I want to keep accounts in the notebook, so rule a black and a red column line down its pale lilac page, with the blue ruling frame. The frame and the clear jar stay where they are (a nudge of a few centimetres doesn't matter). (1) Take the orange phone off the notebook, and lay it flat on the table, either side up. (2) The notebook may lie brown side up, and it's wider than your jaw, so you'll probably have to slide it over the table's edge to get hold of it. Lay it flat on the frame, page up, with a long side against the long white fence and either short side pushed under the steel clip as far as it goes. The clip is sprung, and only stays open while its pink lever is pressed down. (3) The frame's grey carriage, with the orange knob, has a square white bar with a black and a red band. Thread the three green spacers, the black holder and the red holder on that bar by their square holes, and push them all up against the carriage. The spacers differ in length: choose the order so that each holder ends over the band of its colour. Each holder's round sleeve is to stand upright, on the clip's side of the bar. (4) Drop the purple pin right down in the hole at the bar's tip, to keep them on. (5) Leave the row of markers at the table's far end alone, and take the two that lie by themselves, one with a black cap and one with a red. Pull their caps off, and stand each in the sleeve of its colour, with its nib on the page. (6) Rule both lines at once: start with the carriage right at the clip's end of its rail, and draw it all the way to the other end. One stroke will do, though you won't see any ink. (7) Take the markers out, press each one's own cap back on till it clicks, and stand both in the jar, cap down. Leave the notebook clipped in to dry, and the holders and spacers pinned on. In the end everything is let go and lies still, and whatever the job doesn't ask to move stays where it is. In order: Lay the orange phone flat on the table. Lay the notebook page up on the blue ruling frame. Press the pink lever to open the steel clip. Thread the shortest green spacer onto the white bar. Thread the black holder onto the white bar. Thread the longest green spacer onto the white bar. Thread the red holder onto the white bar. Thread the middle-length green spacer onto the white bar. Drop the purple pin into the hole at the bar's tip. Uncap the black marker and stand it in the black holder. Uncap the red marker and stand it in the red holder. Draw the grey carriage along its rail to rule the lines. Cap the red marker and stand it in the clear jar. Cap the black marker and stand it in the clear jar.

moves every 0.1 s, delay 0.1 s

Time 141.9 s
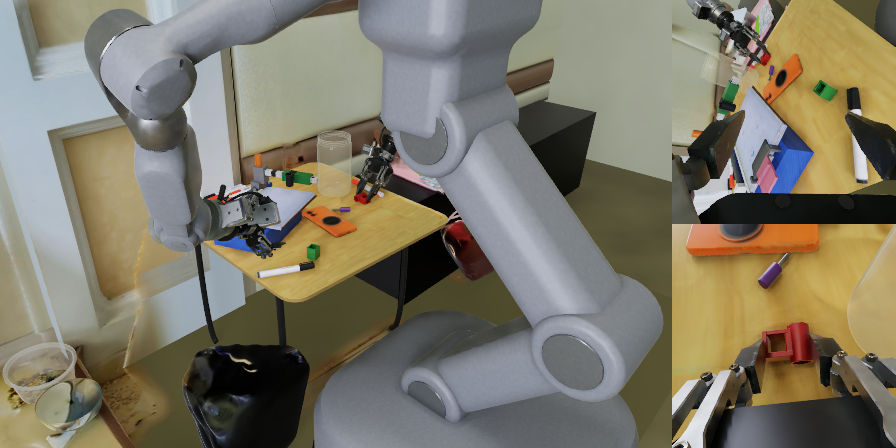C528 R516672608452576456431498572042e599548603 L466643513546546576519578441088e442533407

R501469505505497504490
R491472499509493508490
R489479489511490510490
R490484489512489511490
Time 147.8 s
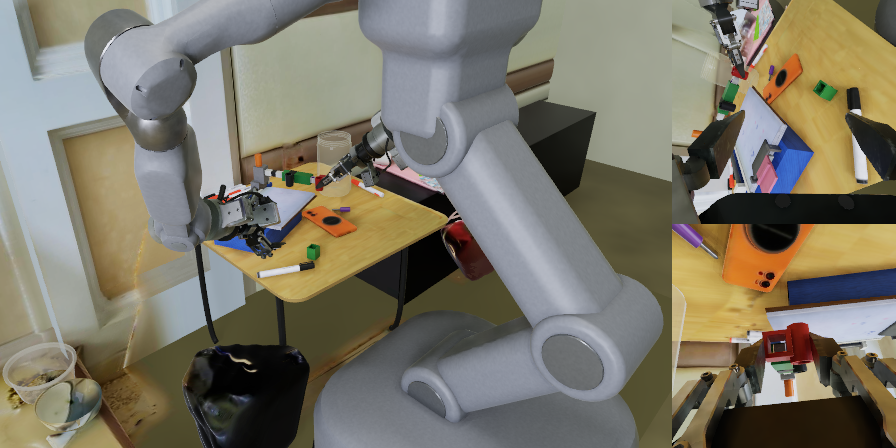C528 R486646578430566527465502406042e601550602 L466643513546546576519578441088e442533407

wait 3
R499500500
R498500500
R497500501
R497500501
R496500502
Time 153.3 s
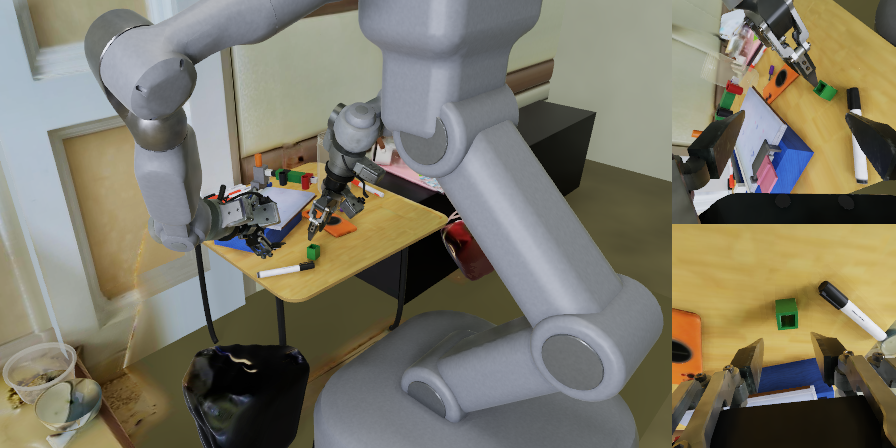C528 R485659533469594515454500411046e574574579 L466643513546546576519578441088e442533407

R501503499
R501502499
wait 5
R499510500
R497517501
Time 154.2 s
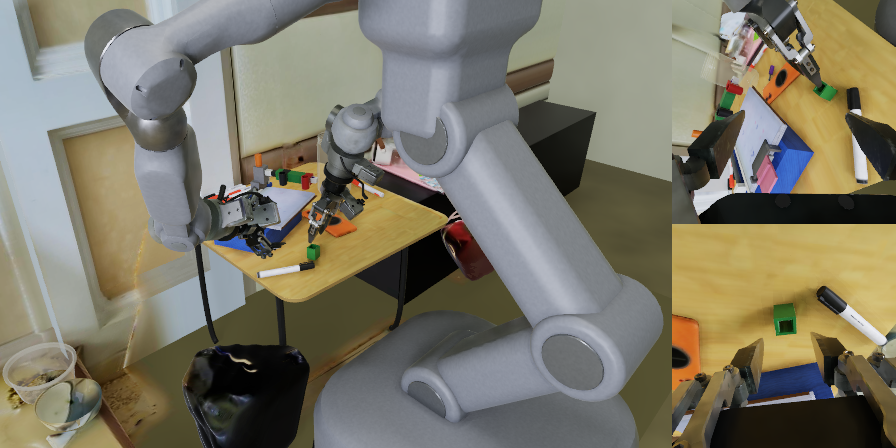C528 R484661533469594515454499411046e573574578 L466643513546546576519578441088e442533407

R499520502
R500514502
R500511501
R499510501
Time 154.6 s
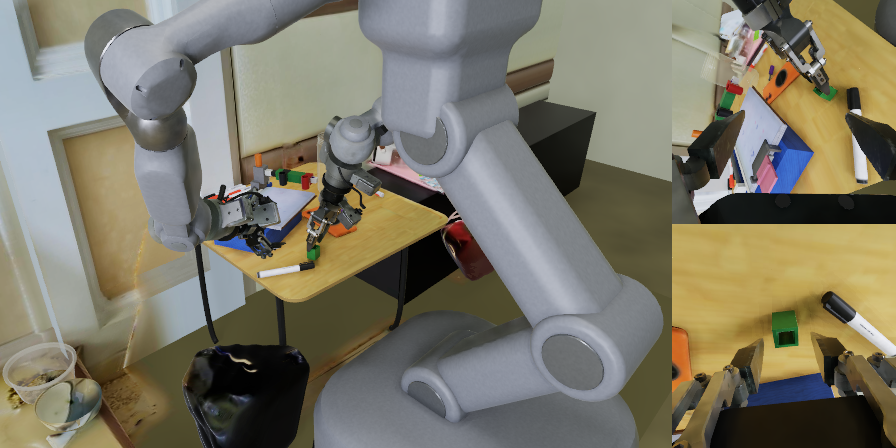C528 R484667533470594515454499411046e572575577 L466643513546546576519578441088e442533407

R500509501
R500508501
R500508500
R500508500
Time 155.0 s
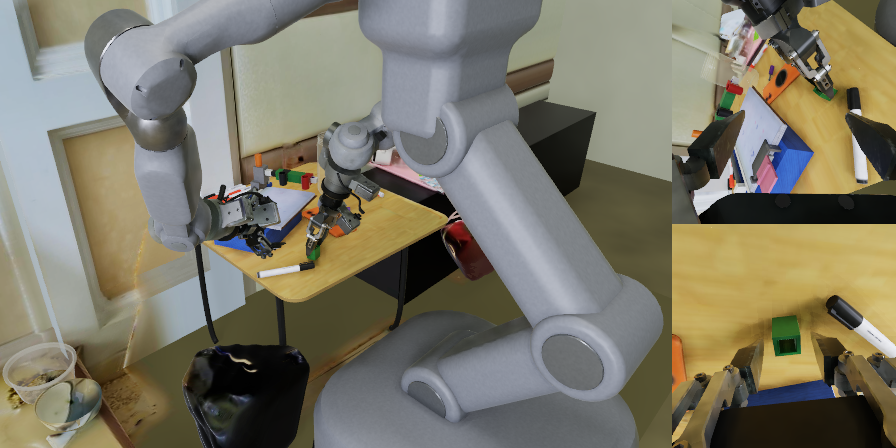C528 R483670534470594515454499411046e572575576 L466643513546546576519578441088e442533407

R500508501
R500505501500501500460
R500502500501501500460
R500500499500500500464
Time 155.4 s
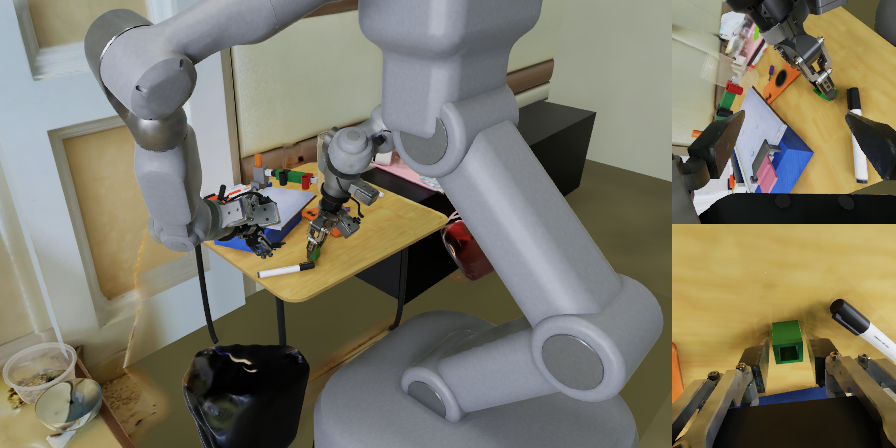C528 R483672534470594516453500412023e571576576 L466643513546546576519578441088e442533407

R500500499500500500477
R501500501500500500477
R501500501500500500477
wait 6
R502485499
R504470498
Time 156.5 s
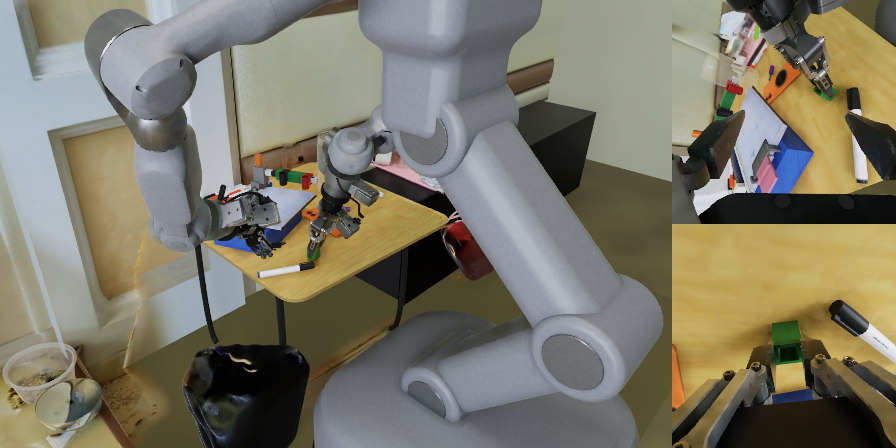C528 R484672534470594516453500412024e572576576 L466643513546546576519578441088e442533407

R500469499498506504490
R498476503497512507490
R502486505496516507490
R502491503495517508490
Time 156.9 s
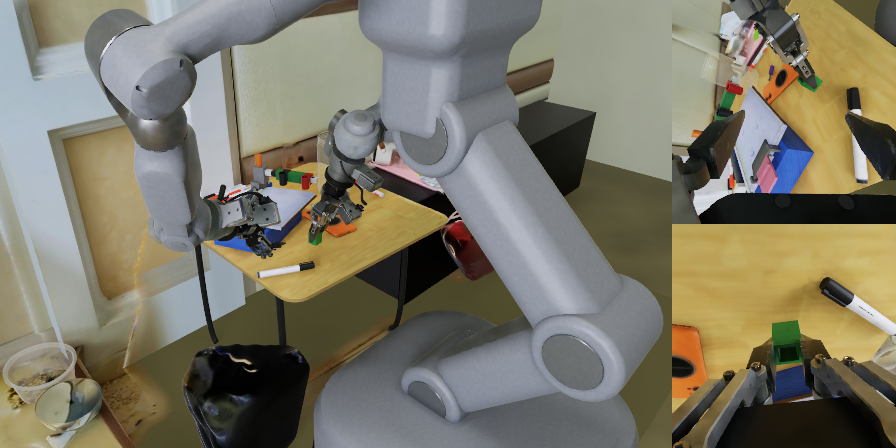C528 R484661535466592518441493420024e578575577 L466643513546546576519578441088e442533407

R503493505494517509490
R504493505494516509490
R504493507494516508490
R503493507494517508490
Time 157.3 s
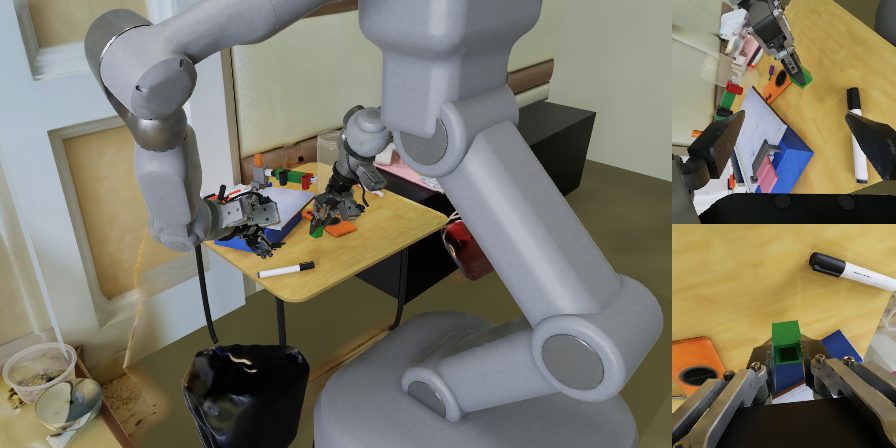C528 R485659537459589519427481435024e585576575 L466643513546546576519578441088e442533407

R503494509494517509490
R504494509493516509490
R506495510492516509490
R505494511492516509490e529501487
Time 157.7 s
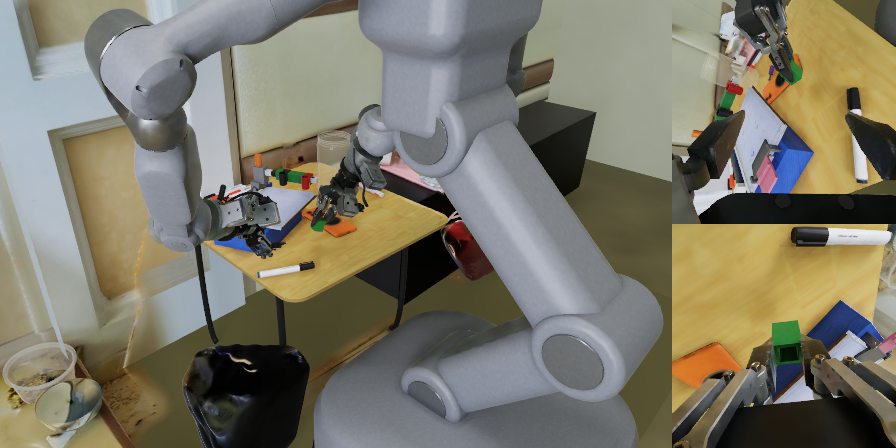C528 R486656540452585522417465456024e594577572 L466643513546546576519578441088e442533407

R505495512492516509490e530501483
R505495512492516509490
R506496513492516509490
R505495513492515509490e531500475
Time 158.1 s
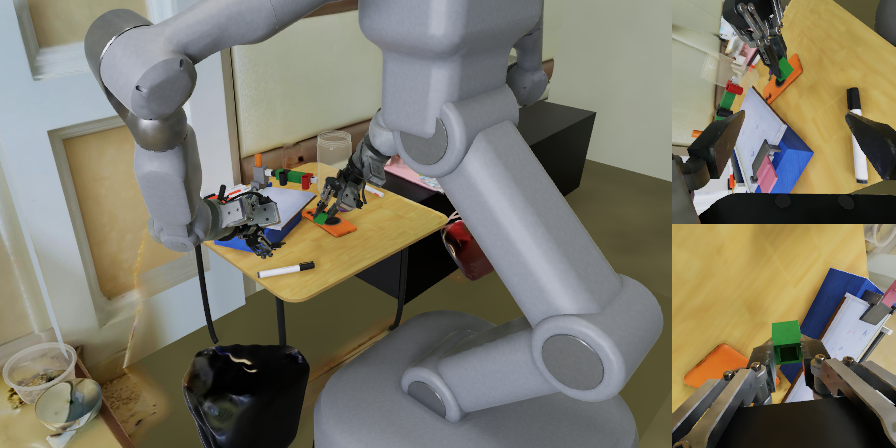C528 R487654545446581524416450480024e605577567 L466643513546546576519578441088e442533407

R506495514491515509490e533500468
R507497513490516510490
R506496515490516510490
R507497515491514509490e525498466
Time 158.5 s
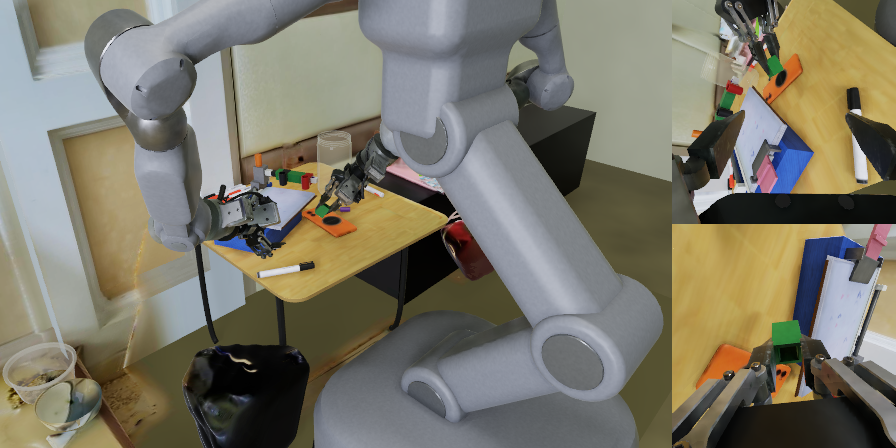C528 R488652549440575526423436505024e617576557 L466643513546546576519578441088e442533407

R505496516491514510490e525498459
R507498514489515510490
R507498516489514509490
R506498516489514509490e514497463
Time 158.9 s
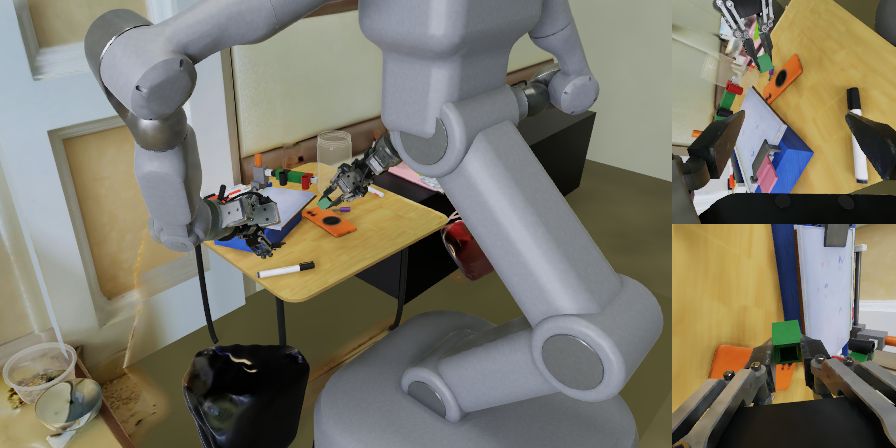C528 R490650555433569528438428532024e626575544 L466643513546546576519578441088e442533407

R504497516489513510490e512497459
R506500515488514510490
R507500518489514510490
R506500515489513510490
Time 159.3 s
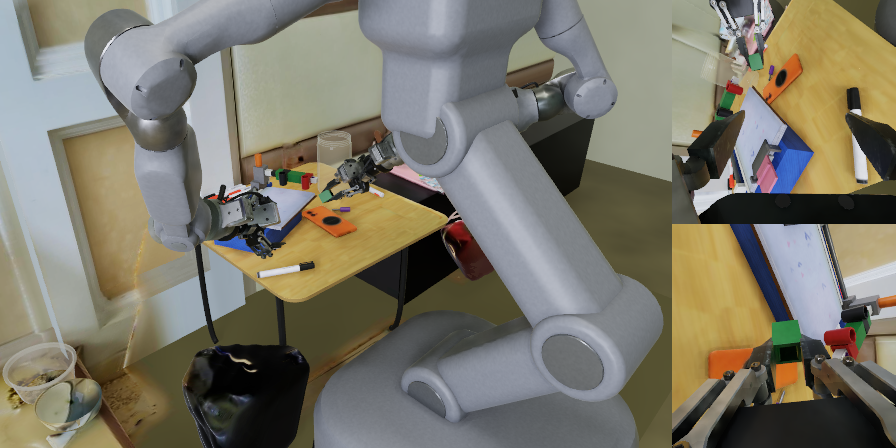C528 R490648561428563530458427553024e629573532 L466643513546546576519578441088e442533407

R506500515489512510490
R505500515488512510490
R504500515488511510490
R504500514488511510490
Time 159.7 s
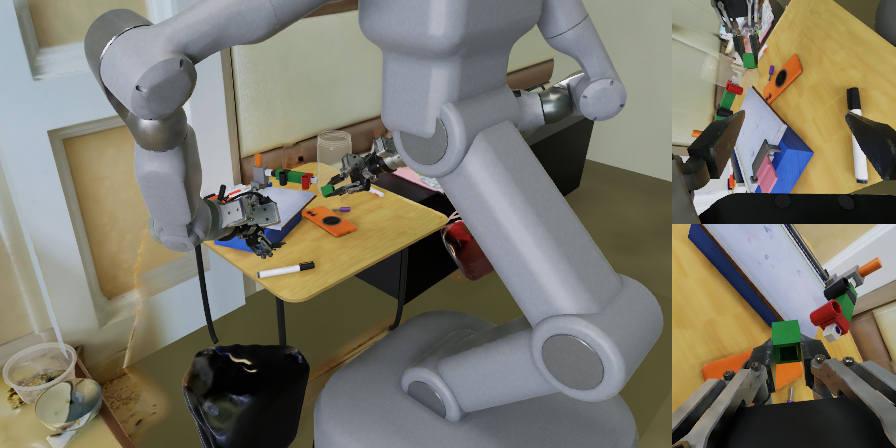C528 R490647565424557531477431569024e630572526 L466643513546546576519578441088e442533407

R504501514487511510490
R503501512487511510490
R503501513488510510490e500500498
R503501511487510511490e501500502
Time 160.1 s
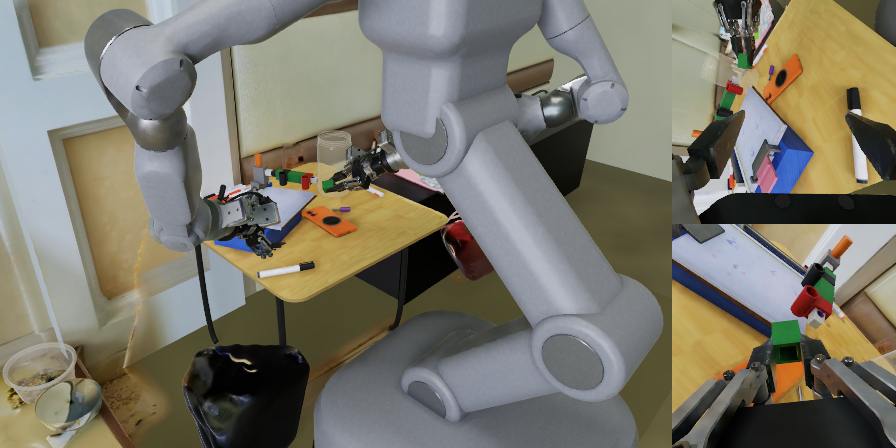C528 R490645570420550533501446584024e629572520 L466643513546546576519578441088e442533407

R502501511487509510490
R500501511487509510490
R500500510487508511490
R501502508486508511490e499502504
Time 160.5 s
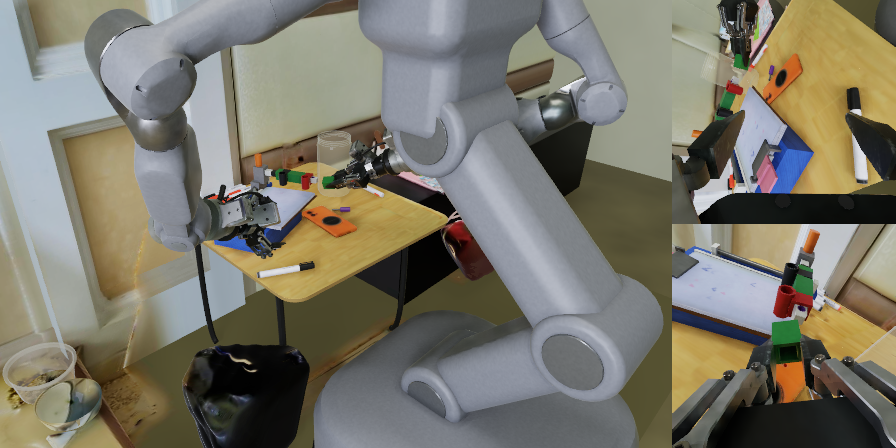C528 R490644574416543534519465592024e629573519 L466643513546546576519578441088e442533407

R501503508486508510490e499502507
R498502505487507510490
R496501504486507511490
R496501505486507511490e495504505
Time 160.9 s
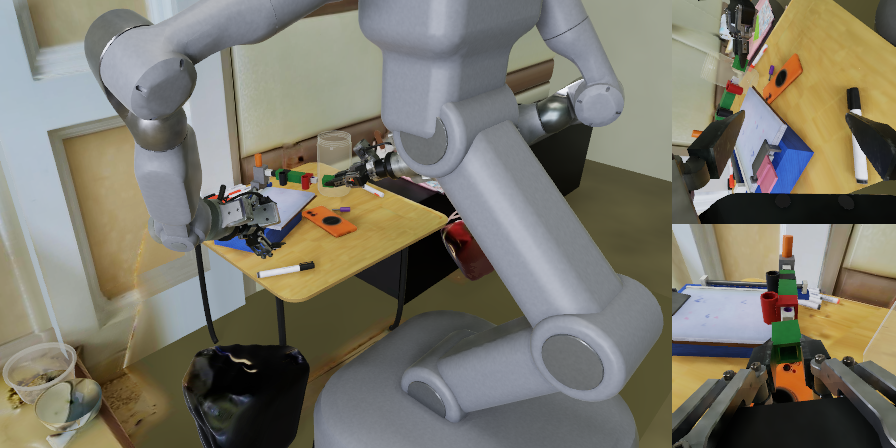C528 R489644576414537534532486594024e628573520 L466643513546546576519578441088e442533407

R499501505492504506490e499502508
R500502501
hold
hold
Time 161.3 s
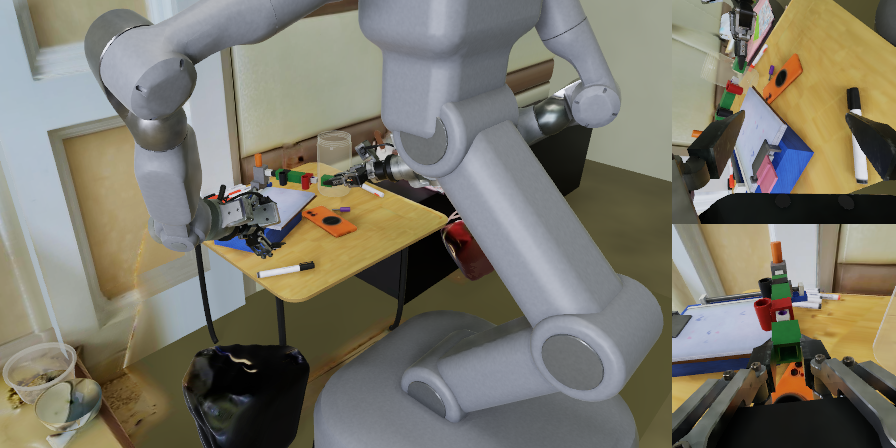C528 R489644577413534535537498593024e627574521 L466643513546546576519578441088e442533407

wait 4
R498500500501500501490
R496501500501500502490
R495502500
R494501501e500502514
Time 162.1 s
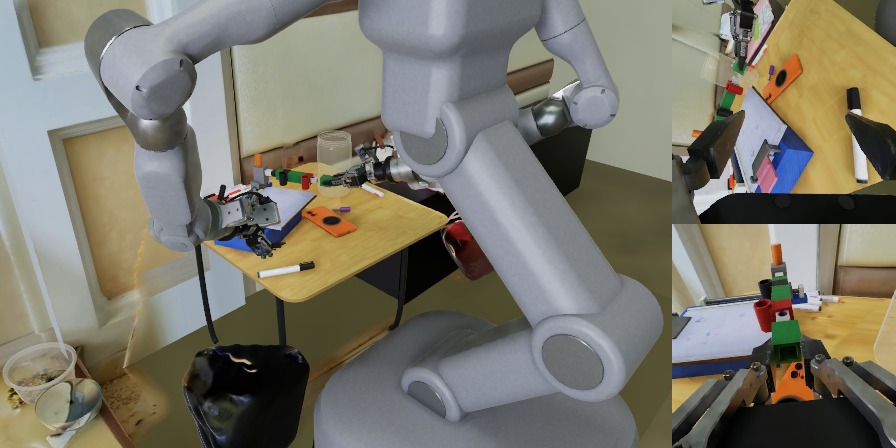C528 R488644577412532535537498593024e626575521 L466643513546546576519578441088e442533407

R494500501e501501517
R494500501
R497501499
hold
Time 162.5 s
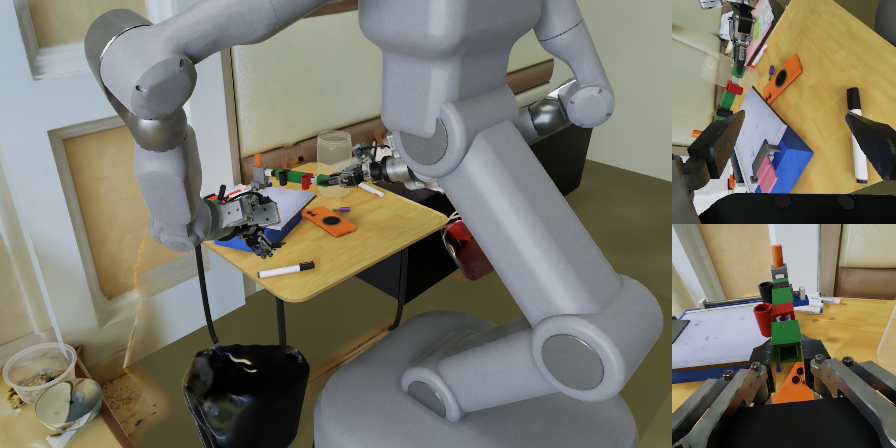C528 R486644578412532535537498593024e626575525 L466643513546546576519578441088e442533407

hold
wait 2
R500502500501500502490
R500502500502500504490
R500503500
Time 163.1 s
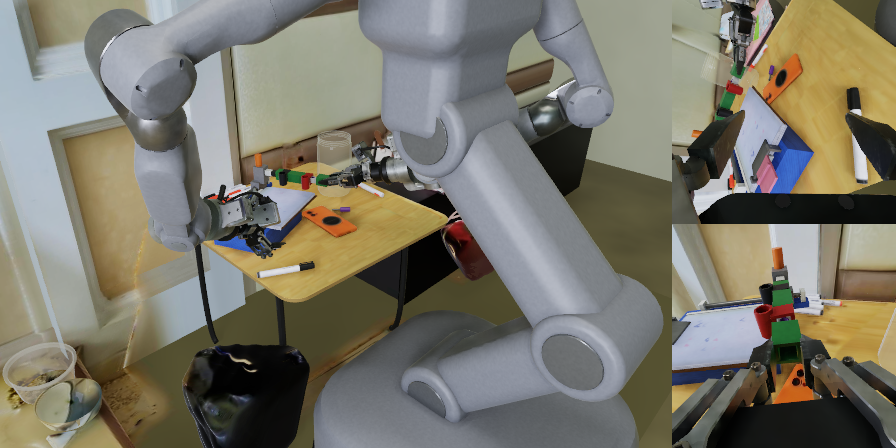C528 R486644578411530536537498593024e626575525 L466643513546546576519578441088e442533407

Re500500505
Re501500505
hold
hold
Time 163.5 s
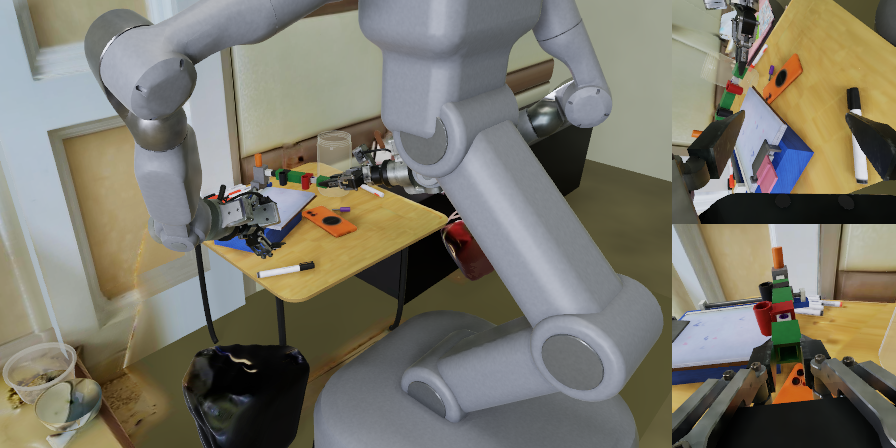C528 R486645578411529536537498593024e625576526 L466643513546546576519578441088e442533407

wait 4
R499499501
R498499501501500502490
R497499501501500503490
R497501501501500503490
R496500501e498501510
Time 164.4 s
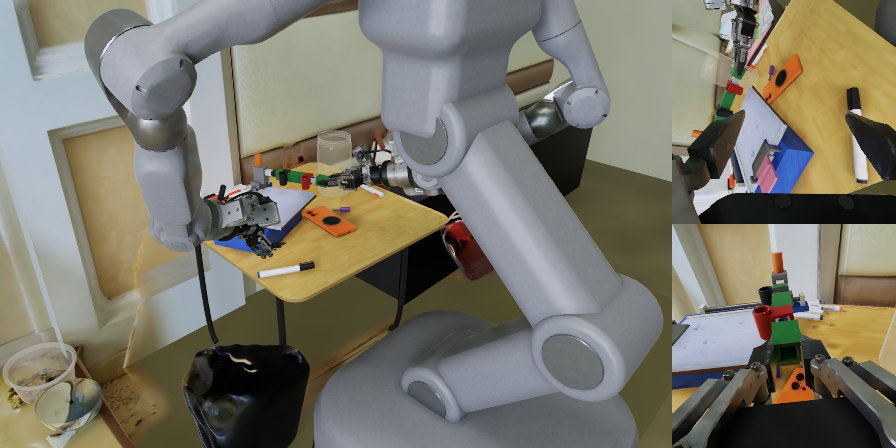C528 R485645578410525536537498593024e624576527 L466643513546546576519578441088e442533407

R495500501e499501512
R494499501
R494499502
R496499502
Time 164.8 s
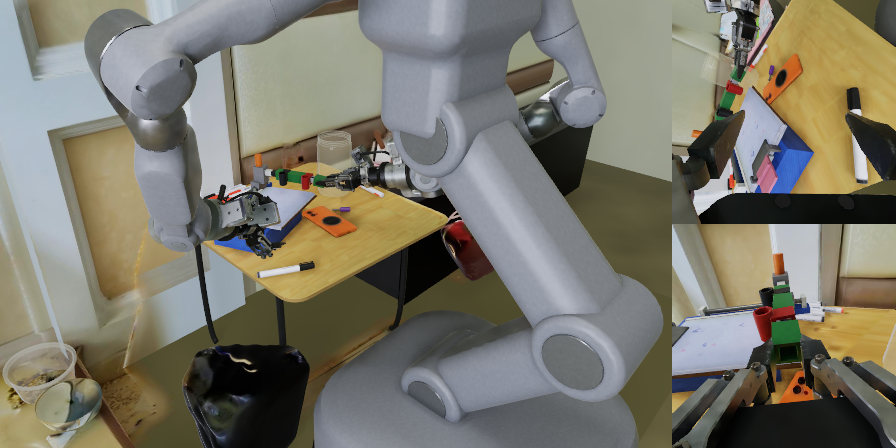C528 R484645579410525536537498593024e624577530 L466643513546546576519578441088e442533407

R498499501
hold
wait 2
R491499504
R485499506
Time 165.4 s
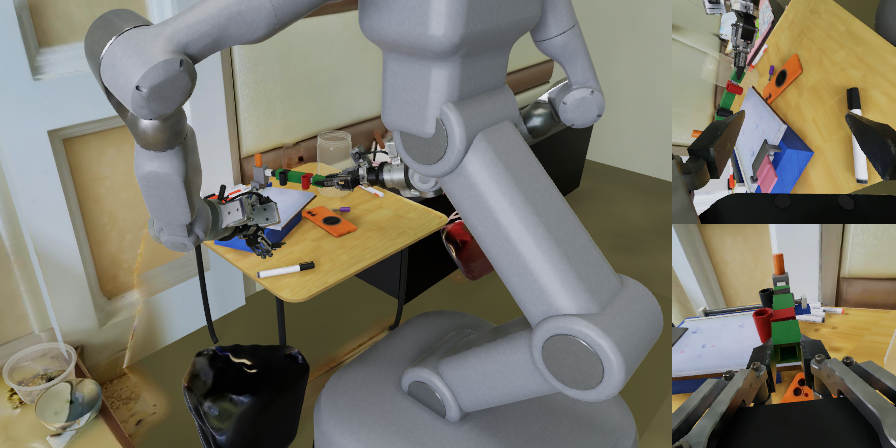C528 R482645579410525536537498593024e623577530 L466643513546546576519578441088e442533407

R483499506
R488499504
R500500500
R500500500
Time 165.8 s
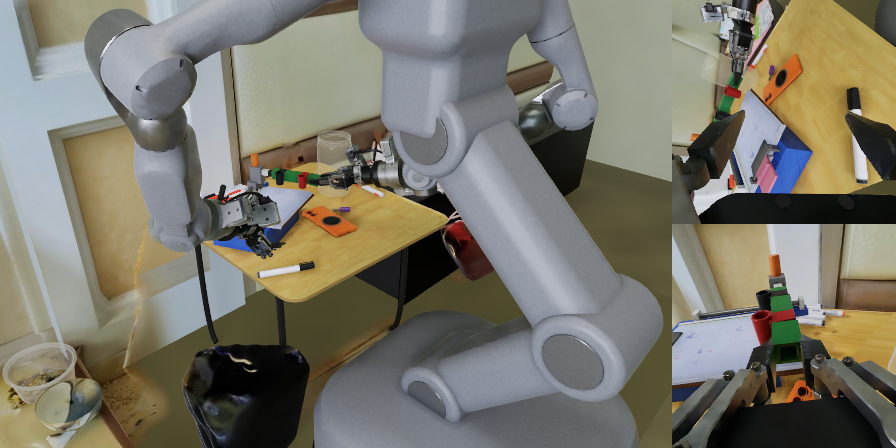C528 R479645581410525537537498593024e621578531 L466643513546546576519578441088e442533407

R506500497
R506500497
R504500498
hold
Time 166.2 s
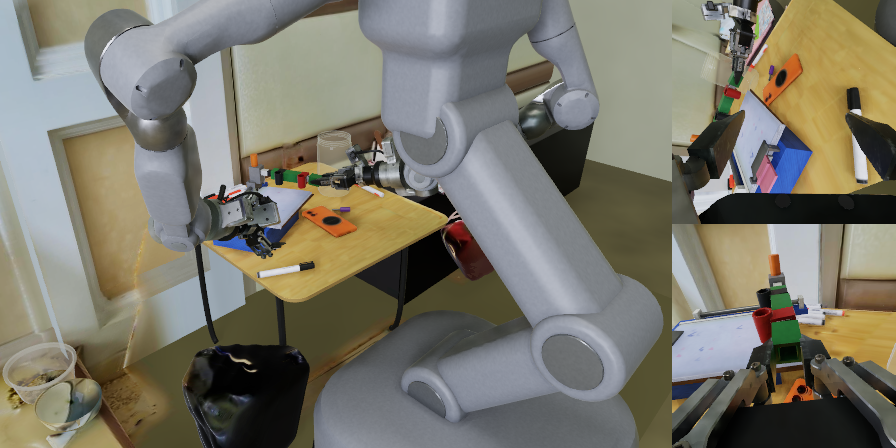C528 R480645581410524536537498593024e621578531 L466643513546546576519578441088e442533407

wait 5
R500500499499500498490
R500500499499499496490
R500499500498498496490
R500499500498497496490
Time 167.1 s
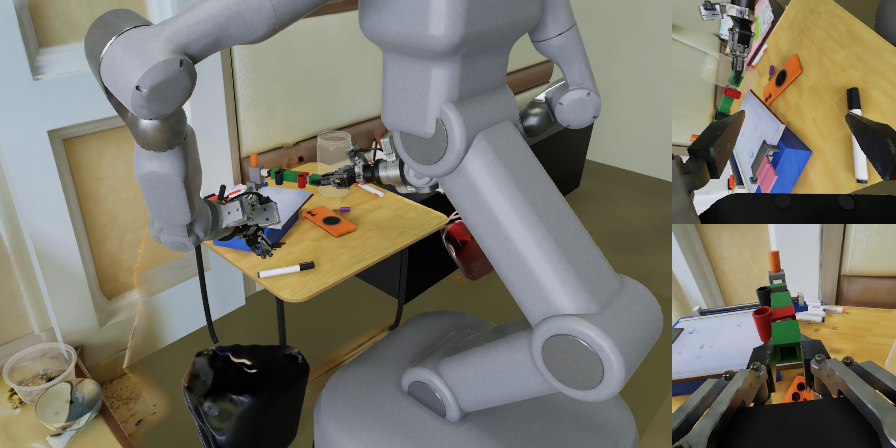C528 R481645580411528535536498593024e622578531 L466643513546546576519578441088e442533407

R500499500499498496490
R500499500499498496490
R498500500e502499509
R496500501e499500508
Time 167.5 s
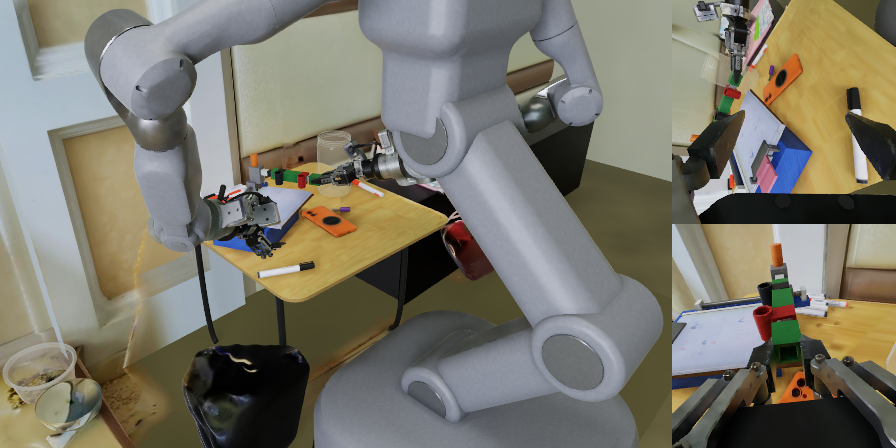C528 R481645581411534532533498594024e624577534 L466643513546546576519578441088e442533407

R494500501
R494500502
R496500501
R497500500
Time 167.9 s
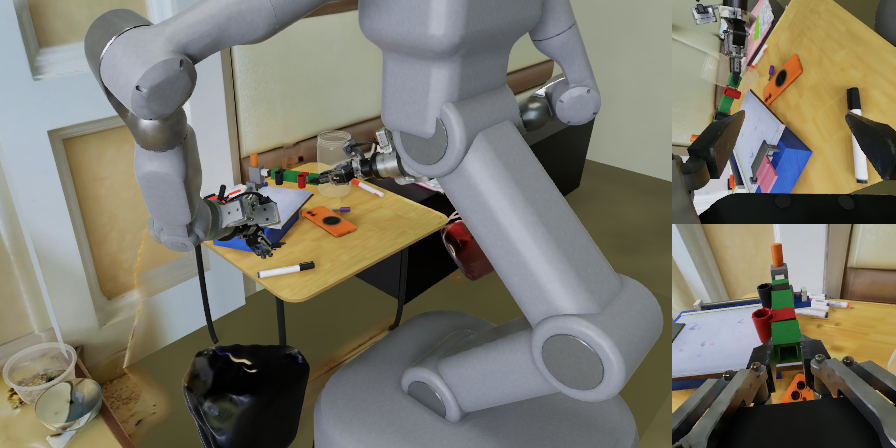C528 R480645581411534532533498594024e623577535 L466643513546546576519578441088e442533407

R498500500
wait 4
R493500502
R487500504
R488500504
R490500503
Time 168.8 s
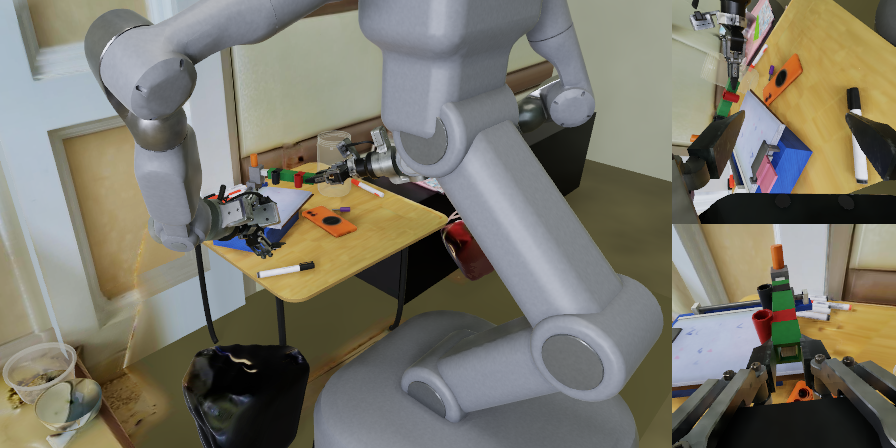C528 R476645582411534532533498594024e620578536 L466643513546546576519578441088e442533407

R491500503
R492500503
R493500502
R494500502
